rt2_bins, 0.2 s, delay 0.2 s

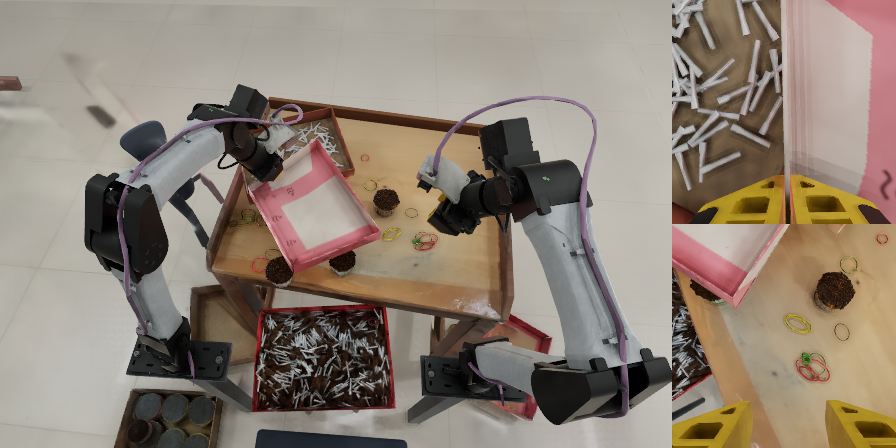R 236 -198 278, 37 41 -83, 87 -47 16, 35. L 398 145 158, 31 -28 -91, -66 -75 0, 2. Camera -177 -38 881, 52 4 -85, 7 -100 0

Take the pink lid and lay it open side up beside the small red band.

0 121 157 121 122 122 180 163 128 128 128 128 127 128 255
